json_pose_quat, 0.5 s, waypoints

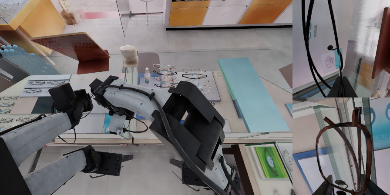R 204 132 235, -1 -1 -100, 8 100 -1, 31. L 288 347 252, 68 26 -68, 66 19 73, 3. Camera 52 0 767, 43 8 -90, 9 -99 -4
{"right": {"position": [0.204, 0.132, 0.235], "rotation": [0.005, -0.041, -0.999, 0.005], "gripper": 0.031}, "left": {"position": [0.288, 0.347, 0.252], "rotation": [0.218, 0.540, 0.741, 0.334], "gripper": 0.003}}

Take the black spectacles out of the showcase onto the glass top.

{"right": {"position": [0.204, 0.131, 0.234], "rotation": [0.005, -0.041, -0.999, 0.010], "gripper": 0.046}, "left": {"position": [0.287, 0.347, 0.247], "rotation": [0.210, 0.544, 0.744, 0.327], "gripper": 0.022}}
